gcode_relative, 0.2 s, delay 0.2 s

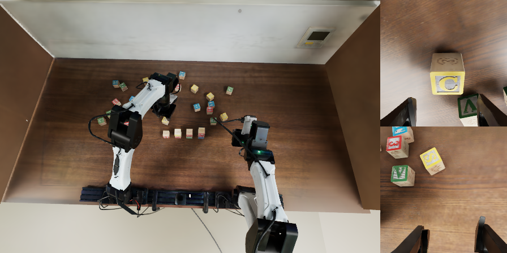R 285 -245 119, 63 15 -76, 3 -98 -17, 43. L 370 104 60, -18 9 -98, -33 -94 -2, 50. Camera -9 -43 933, 36 2 -93, 4 -100 0

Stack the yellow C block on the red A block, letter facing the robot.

T1 G91 G1 X0.0 Y0.0 Z0.0 A0.0 B0.0 C0.0 S44.2
T2 G91 G1 X0.4 Y-0.4 Z0.2 A-0.1 B0.0 C0.0 S49.9
